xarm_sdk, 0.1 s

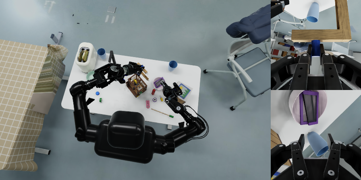R 471 -239 146, 68 10 -73, 48 69 55, 50. L 507 -40 336, 51 -65 -56, 69 70 -19, 17. Camera 10 -71 1444, 28 5 -96, 14 -99 -1
right.set_servo_cartesian([470.5, -239.0, 146.4, 143.0, 24.8, 127.8])
right.set_gripper_position(482)
left.set_servo_cartesian([506.5, -40.1, 335.6, -161.7, 53.7, 150.1])
left.set_gripper_position(162)

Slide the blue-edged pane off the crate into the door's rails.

right.set_servo_cartesian([476.3, -294.0, 181.1, 155.2, 31.1, 134.1])
right.set_gripper_position(489)
left.set_servo_cartesian([506.6, -40.0, 335.6, -161.7, 53.7, 150.1])
left.set_gripper_position(30)
